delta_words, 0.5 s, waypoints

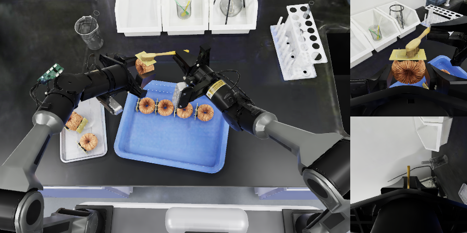R -29 618 412, -63 4 77, -24 94 -25, 4. L -128 635 388, 60 55 58, 70 -2 -71, 53. Camera 856, -6 93 36, 100 7 0

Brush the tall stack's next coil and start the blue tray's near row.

R left 27 down 7 away 23 ccw 1 tipright 1 close 4 L close 40
